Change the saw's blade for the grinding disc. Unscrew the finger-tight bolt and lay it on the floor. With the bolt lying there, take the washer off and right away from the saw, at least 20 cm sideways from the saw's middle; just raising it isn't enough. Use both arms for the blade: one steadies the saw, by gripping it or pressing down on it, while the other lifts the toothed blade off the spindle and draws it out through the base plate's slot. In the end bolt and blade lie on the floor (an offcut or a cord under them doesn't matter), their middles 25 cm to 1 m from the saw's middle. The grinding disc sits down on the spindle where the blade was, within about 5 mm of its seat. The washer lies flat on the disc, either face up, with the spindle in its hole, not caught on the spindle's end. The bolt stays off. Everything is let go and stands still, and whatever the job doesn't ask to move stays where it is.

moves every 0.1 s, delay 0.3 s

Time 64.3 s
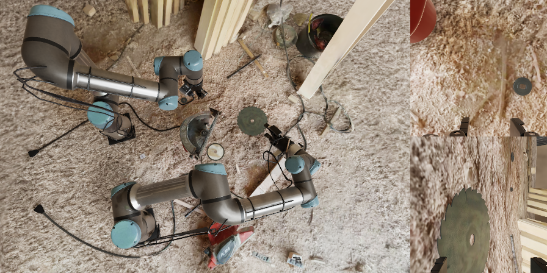C576 R579778329444542572474409533088 L486763370500600500424500565046

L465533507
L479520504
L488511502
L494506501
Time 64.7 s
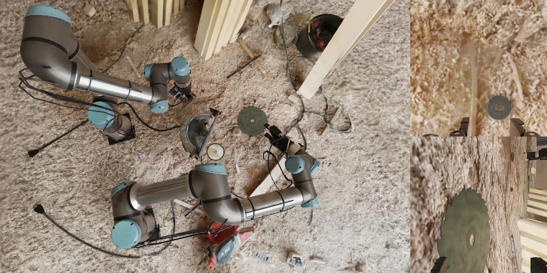C576 R579778329444542572474409533088 L471779374500600500426500567046

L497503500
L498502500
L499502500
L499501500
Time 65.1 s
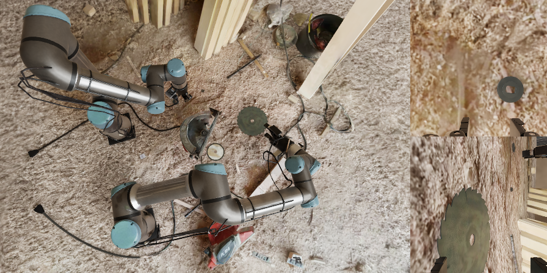C576 R579778329444542572474409533088 L468783375500600500426500567046

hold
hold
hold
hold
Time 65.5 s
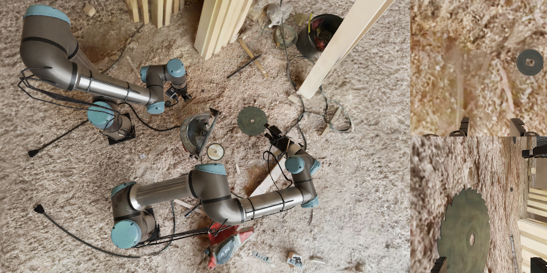C576 R579778329444542572474409533087 L467783375500600500426500567046

R500485500500500500461
R500470500500500500461
R500470500500500500461
R500475500
